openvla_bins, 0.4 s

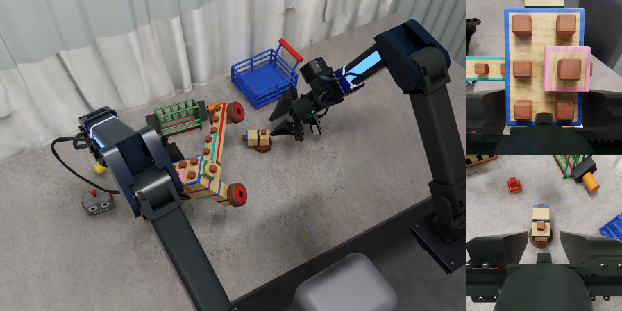R 107 -80 1240, -71 41 58, -1 -82 57, 49. L -99 62 1019, 79 36 50, -10 88 -47, 63. Camera 1037, -1 -59 -81

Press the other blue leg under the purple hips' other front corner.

128 128 127 128 128 128 146 128 128 128 128 128 128 68
